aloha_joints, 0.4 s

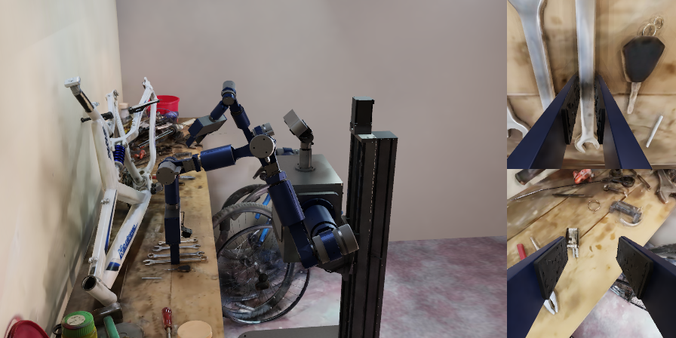R joints -83 0 150 -116 73 129 48, 421 -674 137, 49 -49 -72, -71 -71 0, 50. L joints -69 111 86 -81 -19 -76 -7, 484 143 15, 0 0 -100, -1 100 0, 14. Torso joints 385. Base. Head 0 42. Camera 402 1658 855, -10 -93 -34, -99 11 0
[-1.200, 1.940, 1.505, -1.417, -0.323, -1.321, -0.126, 0.17, -1.457, -0.008, 2.619, -2.027, 1.279, 2.260, 0.832, 0.58, 0.385, 0.000, 0.000, 0.000, 0.000, 0.732]

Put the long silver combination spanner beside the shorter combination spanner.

[-1.199, 1.940, 1.505, -1.417, -0.323, -1.320, -0.126, 0.29, -1.457, -0.008, 2.619, -2.027, 1.279, 2.260, 0.832, 0.58, 0.385, 0.000, 0.000, 0.000, 0.000, 0.730]
